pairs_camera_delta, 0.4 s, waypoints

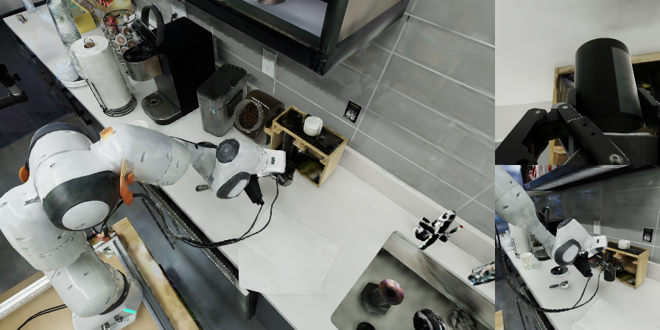R 134 24 1002, 55 18 82, -51 -70 50, 62. Camera 956, 0 -58 -81

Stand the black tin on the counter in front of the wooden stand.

position x=+7 y=+28 z=+51 rotation rx=+0.1 ry=+1.3 rz=+0.9 grip=-40
